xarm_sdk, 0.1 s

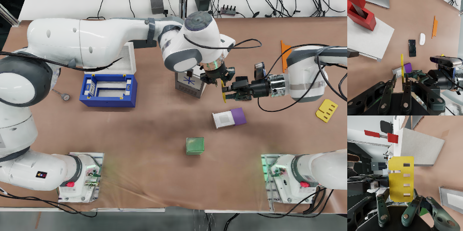R 315 -179 227, 0 92 -38, -1 -38 -92, 72. L 347 -156 268, -1 -38 -93, -1 -93 38, 27. Camera -16 32 933, 31 2 -95, 0 -100 -2
right.set_servo_cartesian([315.4, -179.4, 227.3, -112.3, 0.4, -0.4])
right.set_gripper_position(722)
left.set_servo_cartesian([347.3, -156.4, 267.7, 157.9, 0.6, -0.8])
left.set_gripper_position(276)

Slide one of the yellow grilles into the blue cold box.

right.set_servo_cartesian([315.5, -179.4, 227.3, -112.3, 0.4, -0.4])
right.set_gripper_position(315)
left.set_servo_cartesian([353.6, -165.4, 263.7, 157.8, -0.1, -0.3])
left.set_gripper_position(280)
